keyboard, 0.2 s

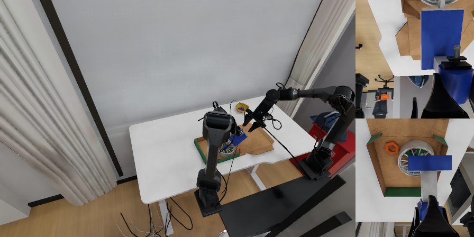R 391 745 709, -41 90 -16, 35 0 -94, 44. L 328 762 707, 59 77 24, -34 -3 94, 34. Camera 961, 0 69 73, 100 1 0

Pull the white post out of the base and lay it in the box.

R> a1 s1 L> d1 x14
